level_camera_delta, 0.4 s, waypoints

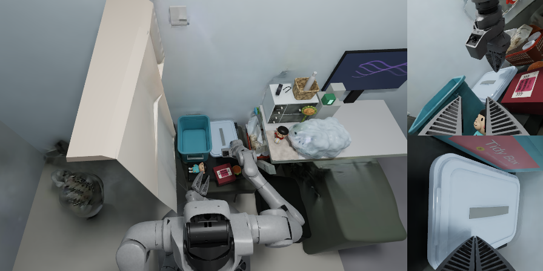R 182 1303 725, -9 76 65, -15 -65 74, 0. L 11 1228 487, 31 11 94, 68 67 -30, 36. Camera 1352, 0 86 52, 100 -1 0

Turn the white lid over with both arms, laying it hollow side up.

R498509500499500501500 L500500500500500500501
